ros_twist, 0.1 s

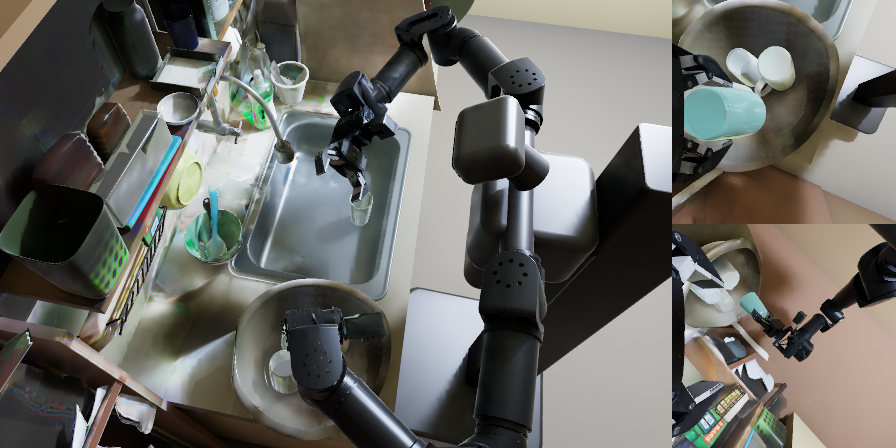R 360 12 444, 0 100 0, 70 0 72, 107. L 334 352 327, 0 3 -100, -36 93 3, 68. Camera 237 624 1336, 11 -51 -85, -98 -21 0

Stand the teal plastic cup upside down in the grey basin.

right_twist: {linear: {x: 0.000, y: 0.000, z: 0.000}, angular: {x: 0.00, y: 0.00, z: 0.00}}
right_gripper: {position: 0.107}
left_twist: {linear: {x: -0.005, y: 0.023, z: -0.006}, angular: {x: 0.00, y: 0.00, z: 0.00}}
left_gripper: {position: 0.053}
